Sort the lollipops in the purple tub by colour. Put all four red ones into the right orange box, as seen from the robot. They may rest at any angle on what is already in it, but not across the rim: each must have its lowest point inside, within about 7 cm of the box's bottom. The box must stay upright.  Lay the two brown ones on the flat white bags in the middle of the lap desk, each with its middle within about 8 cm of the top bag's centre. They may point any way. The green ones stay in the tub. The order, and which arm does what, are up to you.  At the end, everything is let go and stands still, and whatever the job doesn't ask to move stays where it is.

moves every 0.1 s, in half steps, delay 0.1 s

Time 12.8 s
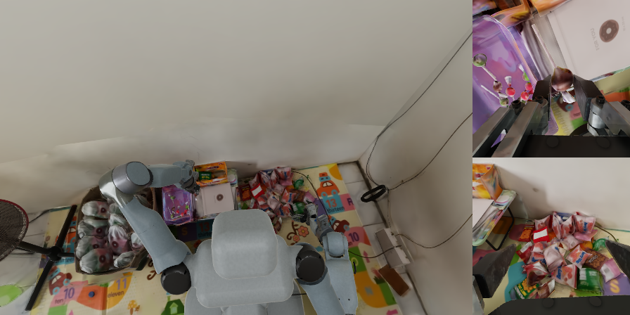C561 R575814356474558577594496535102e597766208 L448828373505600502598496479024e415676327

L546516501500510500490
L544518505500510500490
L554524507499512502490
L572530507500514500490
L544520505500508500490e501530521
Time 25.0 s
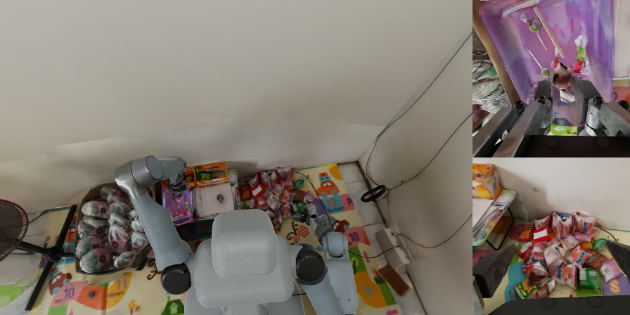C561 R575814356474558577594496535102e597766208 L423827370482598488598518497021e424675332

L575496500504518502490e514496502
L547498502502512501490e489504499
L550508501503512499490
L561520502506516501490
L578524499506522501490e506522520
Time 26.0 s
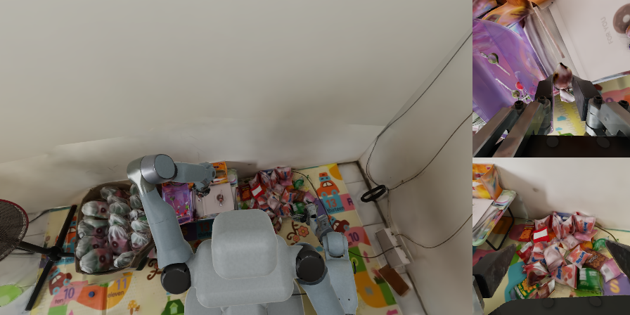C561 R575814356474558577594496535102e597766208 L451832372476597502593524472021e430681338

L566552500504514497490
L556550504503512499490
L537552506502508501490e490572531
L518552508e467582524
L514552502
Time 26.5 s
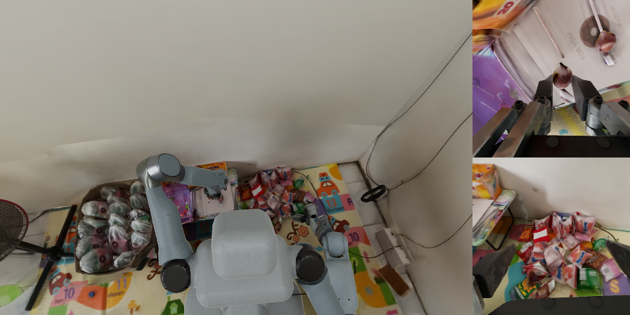C561 R575814356474558577594496535102e597766208 L462845372476597506590524465021e429695345

L514540504
L508528506e481546507
L505522504e470546504
L502522501
L501520503
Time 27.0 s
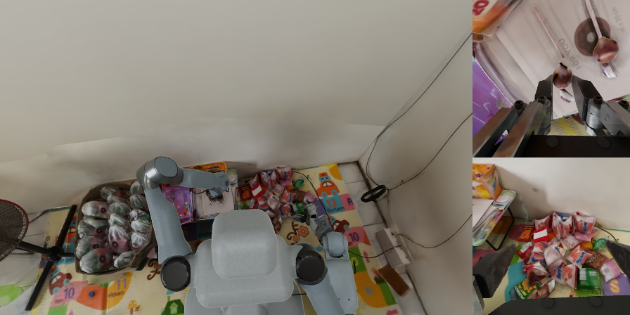C561 R575814356474558577594496535102e597766208 L464852373477597505590524465021e425706348

L498516504
L498514504e485526500
L499514502e480528500
L500514500
L501512503
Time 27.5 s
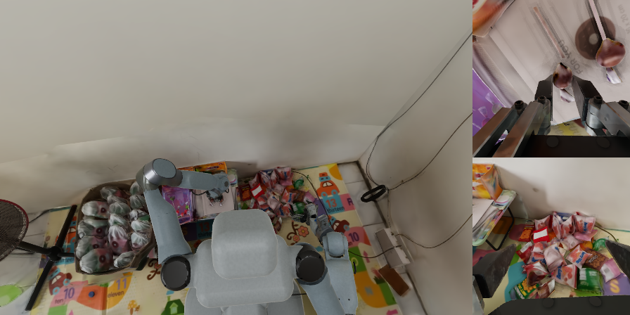C561 R575814356474558577594496535102e597766208 L463855373477597505590524465021e422711348

L498508504
L501504503
hold
hold
L499502502500500500514
L499502502500500500510
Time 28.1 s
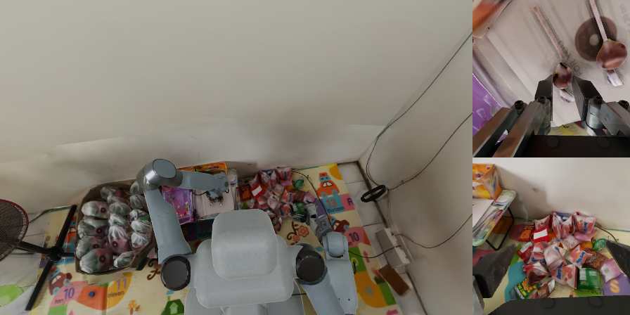C561 R575814356474558577594496535102e597766208 L463856373477597505591524465022e422712348

L502502501500500500508
hold
hold
hold
hold
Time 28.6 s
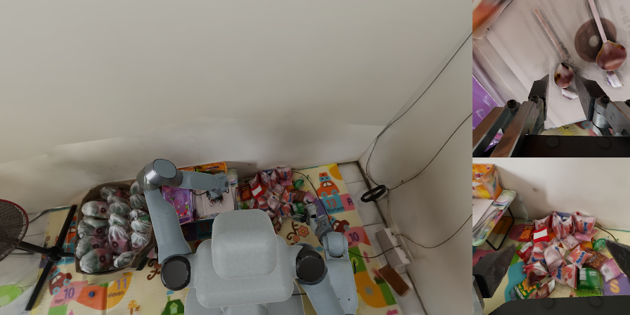C561 R575814356474558577594496535102e597766208 L463856373477597506590524465030e422710347

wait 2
L502472496498502499500
L505444494499504497500
L503412493500510496500
L500398485496516494500
L473404477495524491500
L446416473496530489500
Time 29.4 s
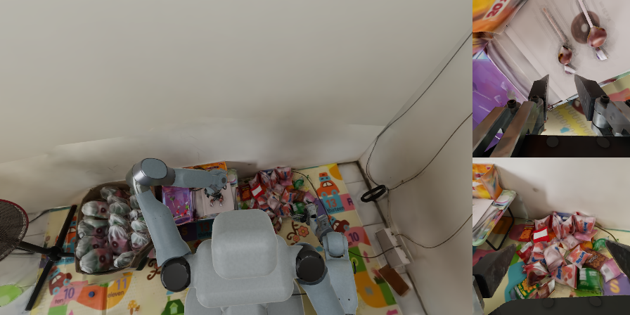C561 R575814356474558577594496535102e597766208 L462837371482598505586519453030e415698340

L432446466493524490500e452418429
L433468469495520491500e487414443
L426478474495520496500
L424484473494518495500
L427490472494518493500e467470447
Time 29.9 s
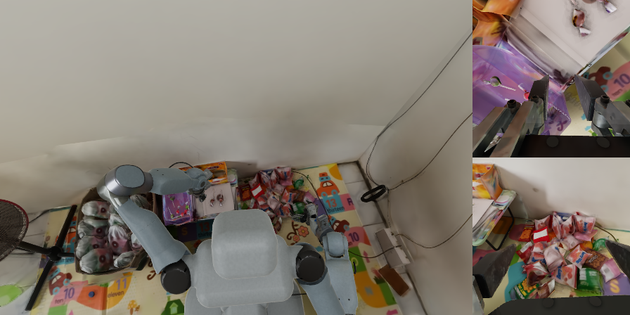C561 R575814356474558577594496535102e597766208 L446828364491600504575509435030e404683325

L427492472496516494500e471472449
L429498473496518494500
L429504473494520493500
L433508473494518493500e495480473
L445522481494516493500e515482500
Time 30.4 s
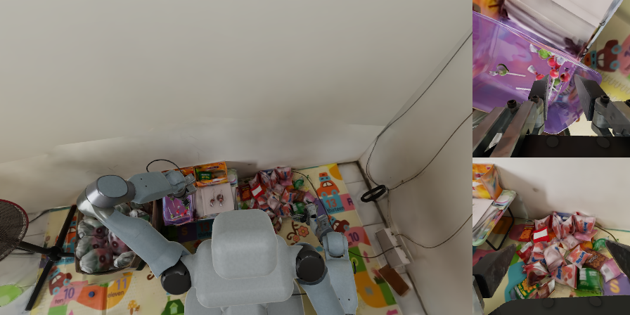C561 R575814356474558577594496535102e597766208 L430829357499600500563501422030e397680315

L455534483495516496500
L465538486495512496500
L475532486497510496500e509508519
L484520492499506497500e516500518
L489518495
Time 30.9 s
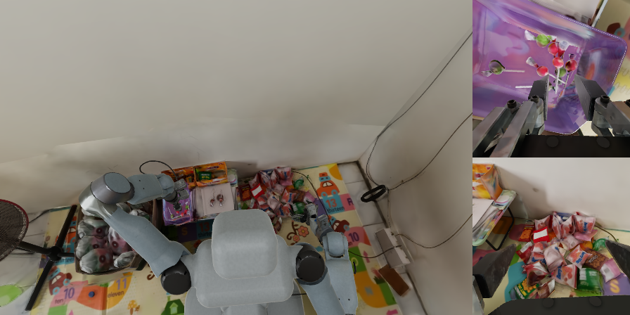C561 R575814356474558577594496535102e597766208 L423836354502600498553497415030e399680317

L493520497498502499500
L496518498
L498514499
L500512500
L500512500
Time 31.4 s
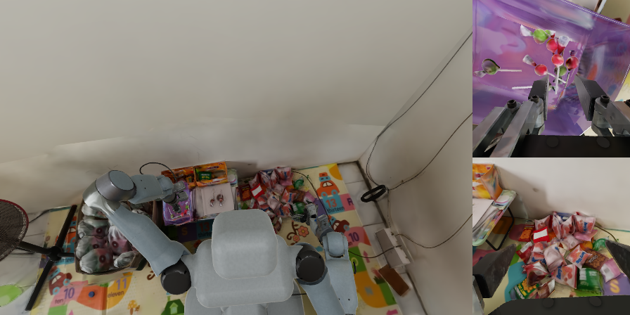C561 R575814356474558577594496535102e597766208 L421840353502600497553496415030e399682320

L499512502500502500500
L499512502
L501508503
hold
hold
